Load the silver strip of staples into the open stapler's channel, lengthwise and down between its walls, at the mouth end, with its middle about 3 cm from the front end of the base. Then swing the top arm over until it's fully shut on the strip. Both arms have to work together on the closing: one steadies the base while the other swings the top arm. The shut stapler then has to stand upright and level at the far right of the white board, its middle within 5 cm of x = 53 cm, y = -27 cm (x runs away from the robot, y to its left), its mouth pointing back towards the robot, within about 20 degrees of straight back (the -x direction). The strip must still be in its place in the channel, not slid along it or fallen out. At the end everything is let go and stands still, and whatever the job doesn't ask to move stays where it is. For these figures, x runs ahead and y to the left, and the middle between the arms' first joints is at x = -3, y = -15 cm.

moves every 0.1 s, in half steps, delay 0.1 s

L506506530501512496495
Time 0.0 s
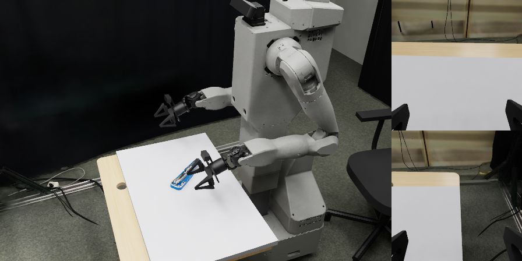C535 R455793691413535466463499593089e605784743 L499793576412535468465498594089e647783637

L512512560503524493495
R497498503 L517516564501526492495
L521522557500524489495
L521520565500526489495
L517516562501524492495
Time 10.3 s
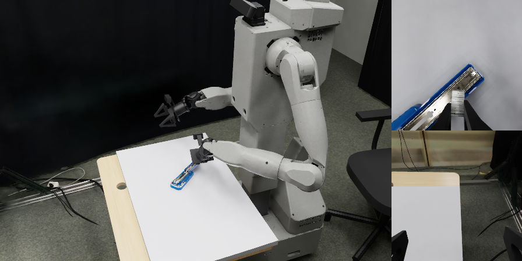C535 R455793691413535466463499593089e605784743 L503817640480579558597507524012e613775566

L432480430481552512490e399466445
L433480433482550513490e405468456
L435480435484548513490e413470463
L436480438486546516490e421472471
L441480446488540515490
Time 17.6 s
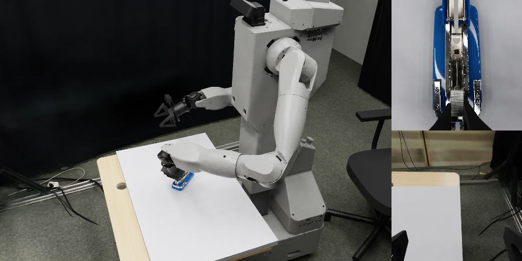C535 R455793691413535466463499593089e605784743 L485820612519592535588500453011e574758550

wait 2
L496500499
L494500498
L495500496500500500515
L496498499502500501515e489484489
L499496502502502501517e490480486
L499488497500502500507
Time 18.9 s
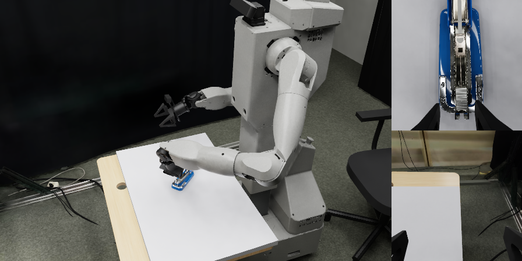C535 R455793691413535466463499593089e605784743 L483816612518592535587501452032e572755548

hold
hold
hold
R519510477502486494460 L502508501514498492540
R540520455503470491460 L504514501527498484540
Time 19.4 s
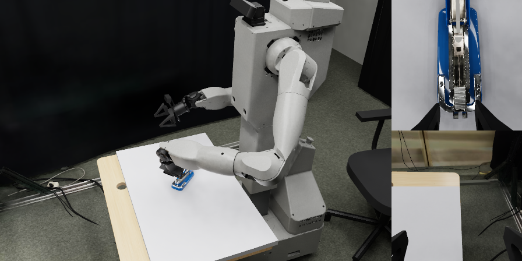C535 R455794689414536464461499592075e604784745 L484816612520590538588501452046e571754548

R532516467505476493467 L503516499519500488531
R533518474507476494487 L505520504519500488512
R543522460506470489500 L506518513528502487505e484500509
R533516468505476493500 L502516511521500489500e482494502
R532516471507478494500 L501516498517502489500
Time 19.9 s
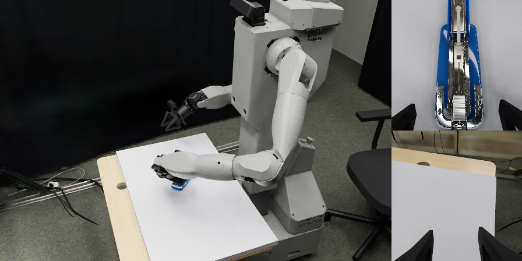C535 R465798679428544446440500580042e601782755 L486822612530577556588499453076e569755550

R541520458507470492500 L494508500526500488500
R534516466507474494500 L493508502521500491500
R528514472508476496500 L499516508521502491500e477500511
R535520462508470495500 L504518512528502487500e471500515
R530516466506476496500 L499514504519500490500
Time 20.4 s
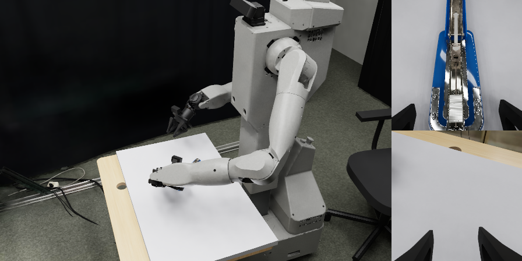C535 R476802669446550433422501563042e596781764 L486824613538560571588500453076e566756552

R524518475510478497500 L492510499519500490500
R535522462513470494500 L496510505528502487500
R530516466508476495500 L495514509521500491500e467496515
R515512478508480501500 L501520513508500496500e475484499
R522516474509478499500 L499512504
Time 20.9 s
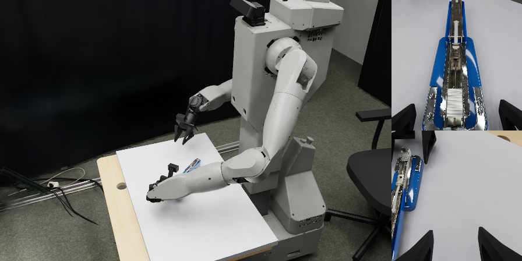C535 R482806662461557428412500547042e586780771 L487828614543544579588498453076e560757556

R533522468508474495500 L486504493
R507508486504488500500 L494506498
R503506491504492501500 L500506504e486482491
R513510488504488500500 L502504507e483476487
R500500500500500500500 L500500500500500500500
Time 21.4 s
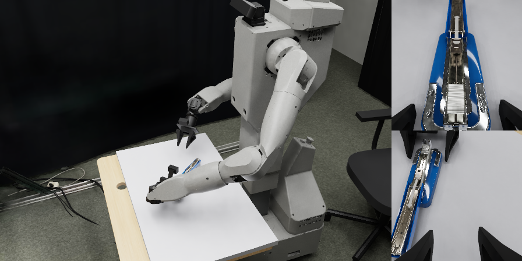C535 R489809656474561425406501533042e580780774 L485828612541545579589500454076e558755556

R500500500500500500500 L500500500
L503504499
R516504491 L508508501
L507506503
L503504503
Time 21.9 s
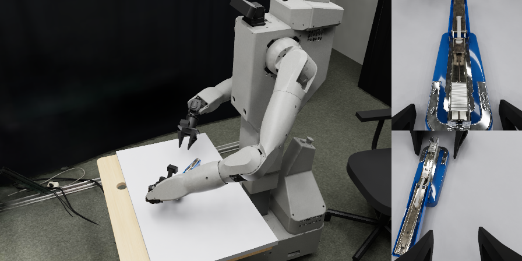C535 R489809655474561425406501533042e579780774 L484828612541545579589500454076e558754555

L501502503
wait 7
L506502507499502502500
L513506511499506502500
L512506509499506502500
L507504503500504500460e492488493
L504502500500502500460e492486493
L504504495497502501460
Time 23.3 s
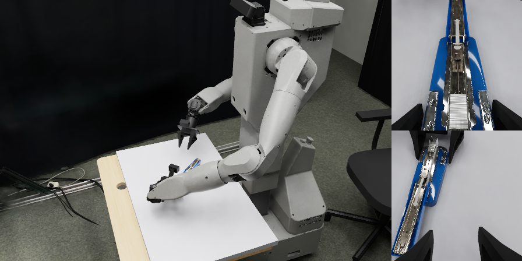C535 R489809656474561425406501533042e578780774 L486829615543545579588500452058e557754555

L502502494497502501460
L501502496497502501460
L503504497498500499460
L494502498500488500490
L488502498500478500490
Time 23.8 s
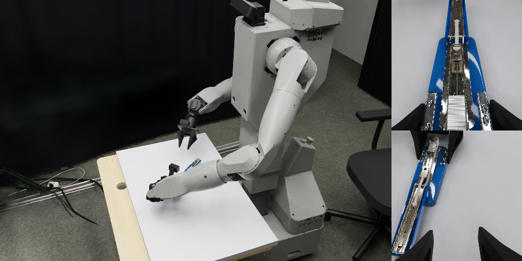C535 R489809656474561425406501533042e578780774 L486829615542545579588501452058e558753554

L488502498500476500490
L488502498500476500490
L485502501500474500490e518490481
L487502501501476498490e517492483
L494500498499488497490
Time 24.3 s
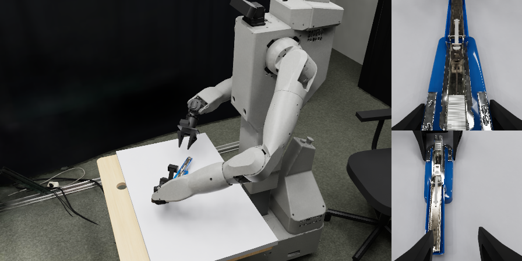C535 R489809656474561425406501533042e578780774 L482829614524545586596501472058e562753551

hold
hold
hold
R510528491503496499500
R517550483504494500500
R516550485504496500500
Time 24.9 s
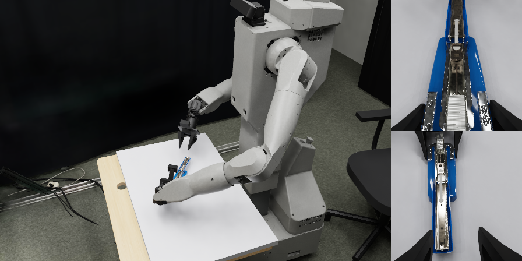C535 R491814654476562425405501531042e578780774 L482829614524545586596500473058e563752550

R508540490503498499500
R500534494502498501500
R502530490502496501500
R503528493
R500520494
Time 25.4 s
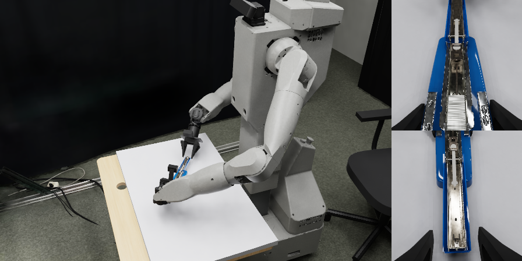C535 R493823653479564426404501528042e578781773 L482829614524545586596500473058e563752550

R498514495501498503500
R500512494
R498512495
R497514497
R497516497
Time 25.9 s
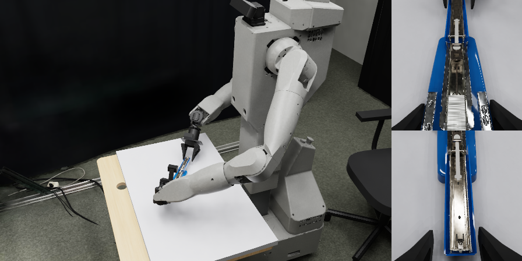C535 R494827653479564426404500527042e578781773 L482829614523545586596500474058e563752550

R498510495
R498504495498500499495
R498498495498500499495
R498498495500500500495
R498498495500500500495
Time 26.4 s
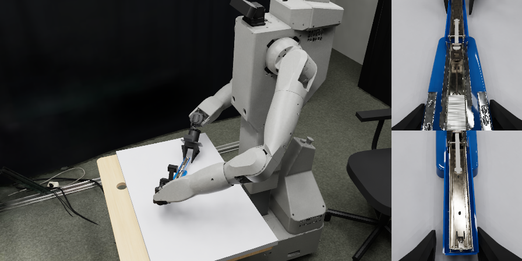C535 R494828653479564426404500527036e578781773 L482829614523545586596500474058e563752550

R497496497500500500495
R499498497500500500495
R499500497500500500495
R501500498500500500495
R501500498500500500495
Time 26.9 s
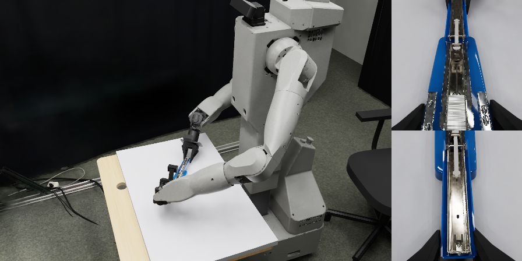C535 R493828652479564426404500528027e577781772 L482829614523545586597500474058e563752550

R502500501500500500495
R503500499500500500495
R503500499498500499495
R503500499498500499495
R502482501498500499495 L500504500
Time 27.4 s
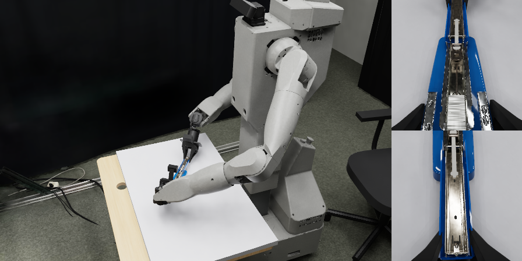C535 R492828653478564426404499528023e577781772 L482829614523545586597500474058e563752550

R501462503497498501509 L502506501
R500438494496498500500 L500506500
R495420485493498502500 L501506498
R494442487495500502500 L501506498
R495450474495500502500 L501506498
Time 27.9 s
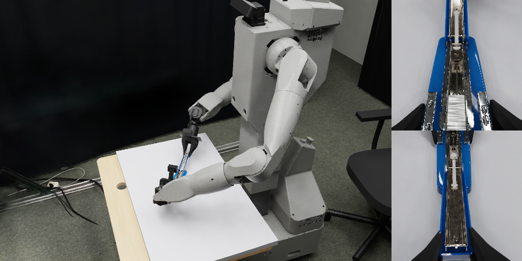C535 R492817652478563425404500528024e576781772 L482829614523545586596500474058e563752550

R491444462493500502500 L501506498
R491442460493498502500 L503506499
R487446448492498504500 L503506499
R486458441 L502506501
R487468448496500500500 L502504501
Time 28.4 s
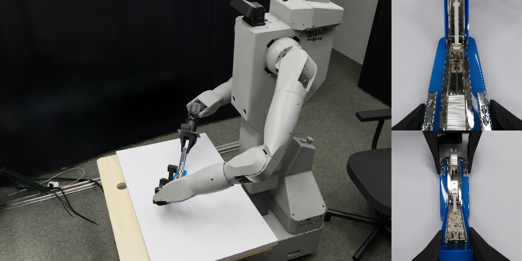C535 R489807643478561424404499528024e572784766 L482829614523545586596501474058e563752550

R486476441494500500500 L503506499
R479484435493500502500 L504506500
R484492445 L504506500
R487506442 L503504499
R481514437497500501500 L504504500
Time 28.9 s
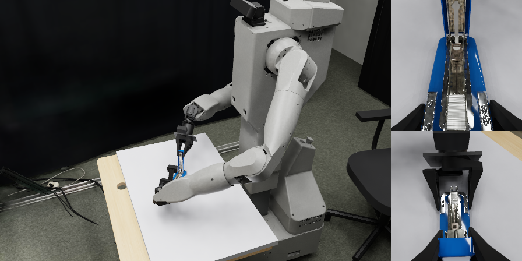C535 R485802629477557421404500527024e566789754 L481829614523545586597501474058e563752550

R486516446 L504504500
R488530451 L503504499
R486540452498500499500 L502504501
R488540457 L504504500
R492542469 L504506500
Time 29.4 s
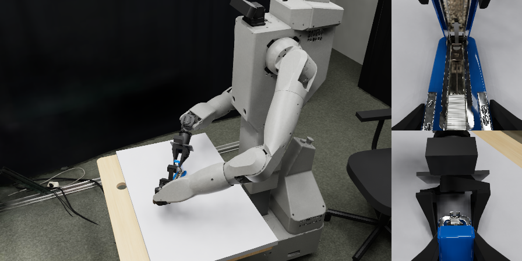C535 R482808615477555419404500527024e563791744 L481829614523545586597501474058e563752550

R493540478 L504506500
R496540483 L504504500
R496538488 L504504500
R497532490 L504504500
R498528495 L504506500
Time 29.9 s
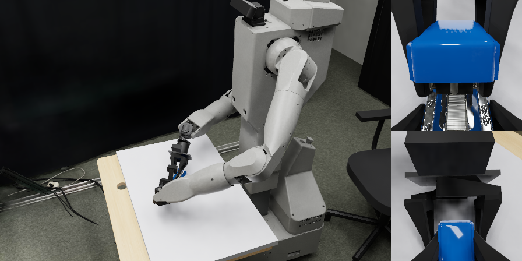C535 R480815611477554419404500527024e562792739 L481829614523545586597501474058e563752550

R498524499 L504506500
R499524502 L504504500
R499524502 L504506500
R499526502 L504504500
R499524502 L504504500
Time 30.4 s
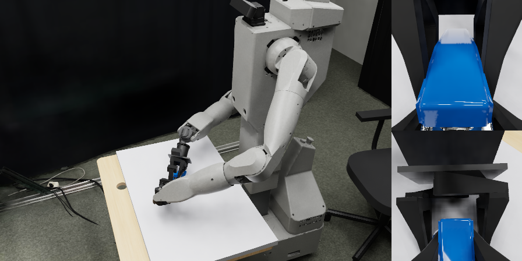C535 R480819609477554419404500527024e561792737 L481829614523545586597501474058e563752550

R500518504 L504504500
R500514506 L504504500
R500510504 L504506500
R500510504 L503504499
R500512506 L504504500
R500512506 L504506500
R502508505 L504506500
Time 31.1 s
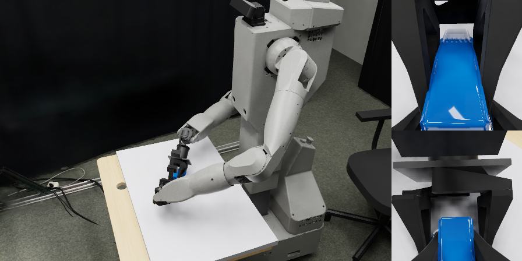C535 R480820609477554419404500527023e562792737 L481829614523545586597501474058e563752550

R500506504 L504504500
R500506504 L504504500
R500506504 L504504500
R500506504 L504506500
R500504504 L504506500
R501504503 L504504500
R501504503 L504506500
R501504503 L504504500
R501504503 L504504500
R501504503 L504504500
L504504500
L504504500
R502502501500500500514 L503504499
R500500500500500500512 L503504499
R502492507509498499540 L504502500500502500518
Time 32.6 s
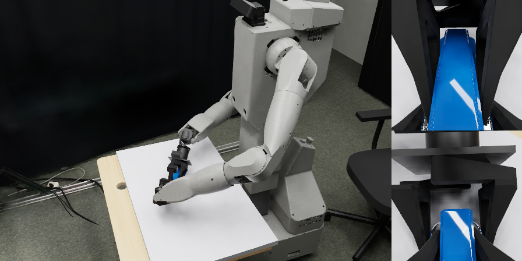C535 R481824611478557421404501528035e561792738 L481829614523545586597501474058e563752550

R501484515520498497540 L505498498500502500518
R505484521526498493530 L499496480500500500519
R503476516526498495511 L487492465499498502507
R496474511522498498500 L480480444
R489474511520500499500 L480468428
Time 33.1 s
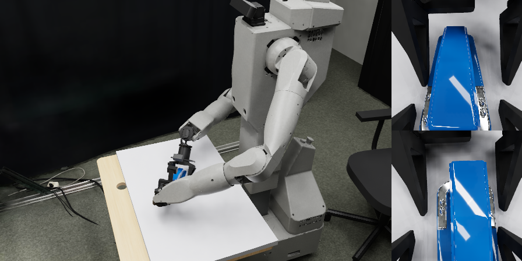C535 R485827619485577438404503527076e560792737 L481829611523545586597500474077e562751549

R488476504513500500500 L483468438
R493482491511502500500 L480460444
R517494477511498493500e594504373 L483456453
R517498478514498492500e575500385 L481456459503504503500
R502492484508500496500e549496414 L483464477505502504500e485474488
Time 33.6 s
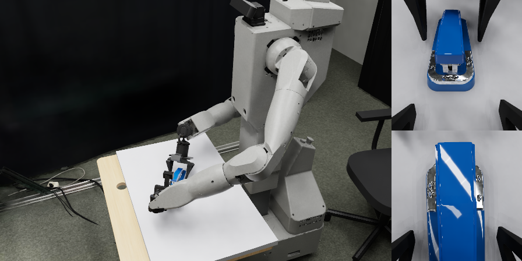C535 R484828623487586451404500526076e568793725 L478823597523547585597498475077e561748547

R496492482e532496442 L486468480e488474487
R497488480 L491470478
R492492486 L489468477
R493494491 L491472479
R491490490 L491474484
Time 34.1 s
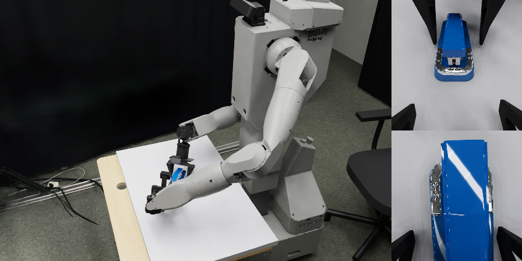C535 R485829622488587453404501527076e574792716 L476820591523546586597498475077e559744545

R492488488 L492476488e488478491
R492488488 L493476489e489476489
R489490489 L491474484
R491490490e490500503 L491474490e496488494
R491492490 L495478492
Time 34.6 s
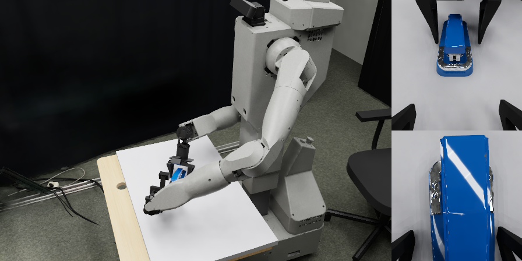C535 R484829621487587452404501527076e574792716 L475817589522546586597499476077e558741544

R490492492 L497482497
R491490490 L498486499
R491490490 L499488502
R491490490 L499488502
R494492493 L499486504
R496496494 L499486504
R498496495 L497490501
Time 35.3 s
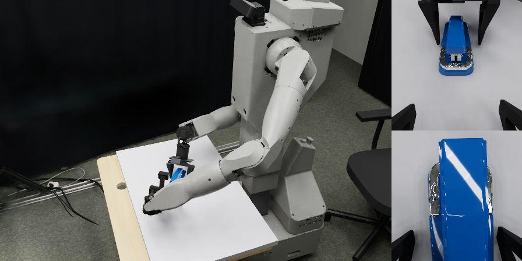C535 R484829621487587452404501527076e573792717 L474816588522546586597499475077e558740544

R497496497 L499494502
hold
hold
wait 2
R492498493
R487498489500496500500
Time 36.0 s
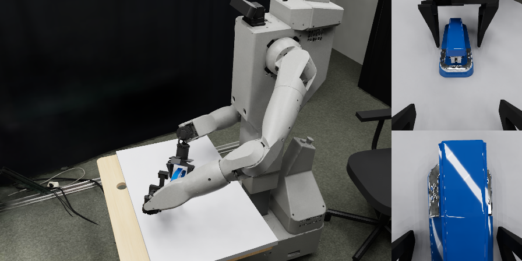C535 R484829621487586451404501527076e573792716 L474816588523546586597500474077e558740544

R488498491500496500460
R493498497499498502460e502498488
R499496502499500502460e510498491
R503494499500500500460
R504496500501500498460
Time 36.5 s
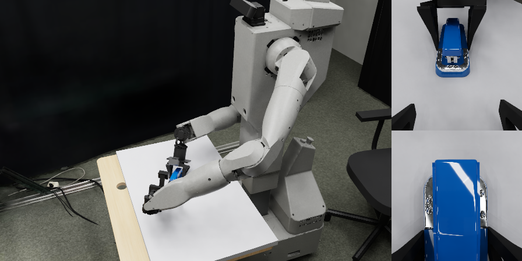C535 R481829619486586451403499525055e571792714 L474816588523546586597500474077e558740544

R502496501500500500460
R502490501
R499484502
R493474506500484500490
R488464510499468502490e453502519
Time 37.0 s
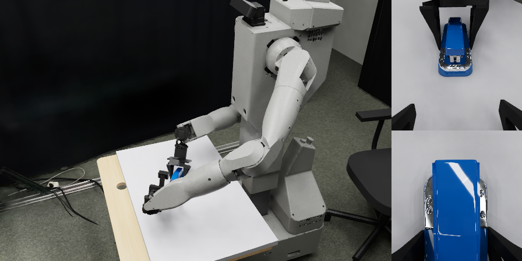C535 R484829619491587451402502521055e569792716 L474816588523546586597500474077e558740544

R466470522499462504490e437502519
R446472525499466508490
R460482521499462502490
R462492527501462503490
R460494528501462503490e428492527
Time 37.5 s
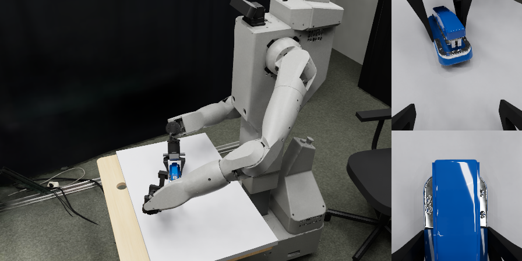C535 R478825625508586450401501487055e554792722 L474816588523546586597500474077e558740544

R462494527501462503490e426488526
R463492525499464502490
R461490524499462504490
R460492528499462502490
R460492528501464503490e412472536
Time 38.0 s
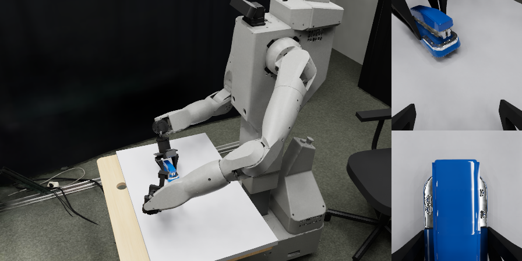C535 R472826631524586456412501453055e538789728 L474816588523546586597500474077e558740544

R461492524499464502490e407468538
R457490531500462504490
R449490534500464504490
R458490527499464502490
R464490521500464500490e417456522
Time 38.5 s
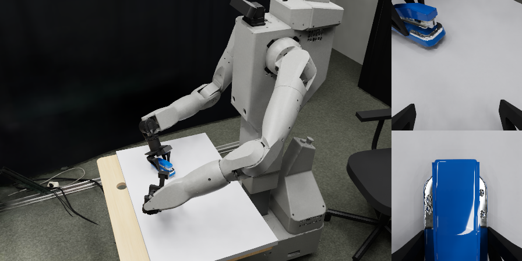C535 R465826638537587466432501426055e520782734 L474816588523546586597500474077e558740544

R465490519499462502490e411448527
R452486531500462504490e413446523
R437482538500466504490
R445484533501464503490
R462490522499462502490e436454500
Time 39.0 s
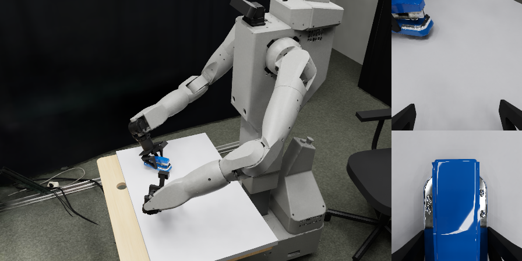C535 R457826646547587481461501408055e505773736 L474816588523546586597500474077e558740544

R471492515499462502490e435450502
R457486523499464502490
R443480528499466504490
R450484526499466504490e439442499
R466492522499462502490e433432503
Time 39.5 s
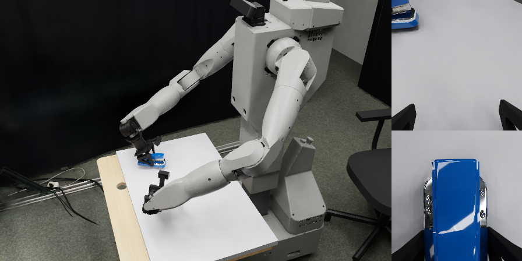C535 R452827651551586498495501400055e493763734 L474816588523546586597500474077e558740544

R459488523499462502490e434428499
R456478516499478504490
R455482511498482506490
R471498510499480502490e469462491
R485510512502480501490e470462489
